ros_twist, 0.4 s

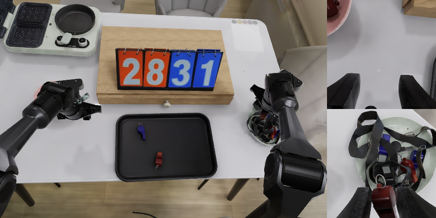R 377 -456 144, 17 -36 -92, -79 -61 10, 25. L 373 165 112, 25 -6 -97, 1 -100 6, 38. Camera -9 -8 869, 47 -11 -88, -6 -99 10

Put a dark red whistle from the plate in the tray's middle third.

right_twist: {linear: {x: 0.000, y: 0.000, z: 0.000}, angular: {x: 0.00, y: 0.00, z: 0.00}}
right_gripper: {position: 0.000}
left_twist: {linear: {x: 0.109, y: 0.211, z: 0.020}, angular: {x: 0.10, y: -0.23, z: -0.07}}
left_gripper: {position: 0.037}
